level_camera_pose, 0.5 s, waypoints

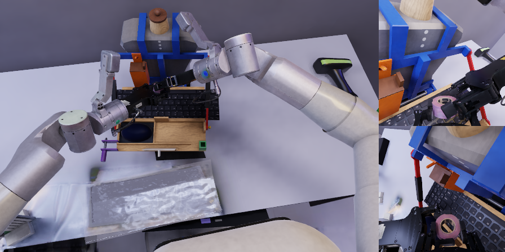R -70 630 390, -73 67 14, 63 58 52, 40. L -84 639 386, 64 38 67, 77 -36 -53, 40. Camera 848, 0 92 39, 100 0 0
R482658348427567514563558552040 L479660346564538567577464447040

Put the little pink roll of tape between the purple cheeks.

R482658348427567514563558552056 L479660346564538567577464447000
